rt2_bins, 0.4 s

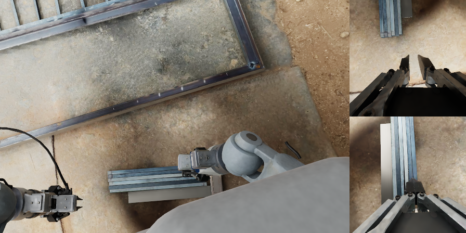R 203 -21 56, 10 41 -91, 97 -24 0, 0. L 198 296 79, -11 -41 -91, -96 27 0, 18. Camera 109 41 1181, 22 -7 -97, -30 -95 0

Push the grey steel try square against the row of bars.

0 88 67 127 127 128 129 255 128 128 128 128 128 128 212
